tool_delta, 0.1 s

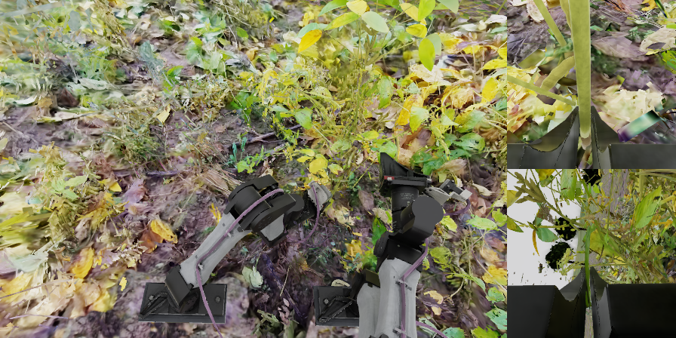R 316 608 419, 16 -9 98, 15 99 6, 3. L 230 901 444, 85 13 51, 51 2 -86, 9. Camera 981, -1 84 54, 100 2 0

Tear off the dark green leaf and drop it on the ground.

R503493501500500500497 L500500500500500500491
